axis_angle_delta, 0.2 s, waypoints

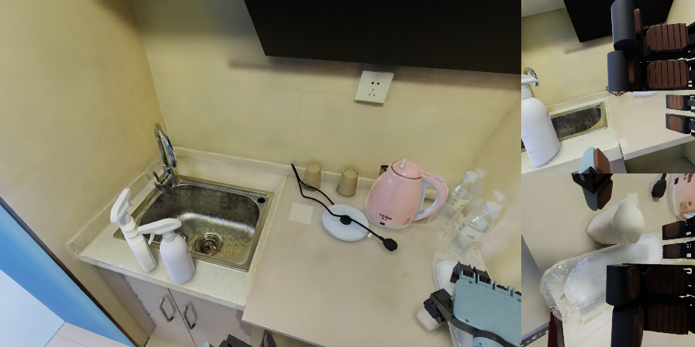R 299 -421 118, 7 -10 -99, -50 86 -12, 85, tips -76 -61 117, -98 -158 118, -74 -171 114, -14 -81 61, 6 -92 53. L 225 60 111, 97 15 -17, 17 -98 8, 93, tips -76 63 115, -95 168 113, -71 180 110, -12 82 60, 8 92 53. Base. Camera 57 1 686, 78 0 -63, 0 -100 0

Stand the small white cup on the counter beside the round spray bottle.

right position: 0.5 -0.1 -1.8; rotation: 0.34 0.25 -0.91 0.1; gripper: 8.0; thumb: 0.0 -0.2 -0.1; index: 0.3 0.5 0.1; middle: 0.2 0.3 0.1; ring: 0.0 0.0 0.0; little: 0.0 0.0 0.0
left position: 0.0 0.0 0.0; rotation: -0.70 0.57 0.43 0.3; gripper: 9.6; thumb: 0.1 0.1 -0.1; index: 0.0 -0.1 0.0; middle: 0.0 -0.1 0.0; ring: 0.0 0.0 0.1; little: 0.0 0.0 0.0
base: 0.0 0.0 0.0
